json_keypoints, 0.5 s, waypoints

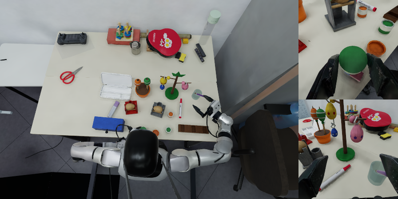R 324 -279 151, 69 71 -17, 72 -70 -1, 82. L 159 32 51, 64 -64 -43, -70 -72 2, 41. Camera -5 -18 1004, 35 2 -94, 6 -100 0
{"right": {"points": [241.2, -363.3, 171.5, 287.0, -242.8, 151.1, 360.3, -314.3, 150.3]}, "left": {"points": [81.9, 108.2, 103.0, 137.3, 9.9, 51.9, 180.0, 53.9, 50.4]}}

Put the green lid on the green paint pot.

{"right": {"points": [241.3, -363.4, 171.3, 287.0, -242.9, 150.9, 360.4, -314.5, 150.0]}, "left": {"points": [149.5, 46.1, 96.9, 161.1, -67.1, 57.7, 181.1, -63.2, 57.5]}}
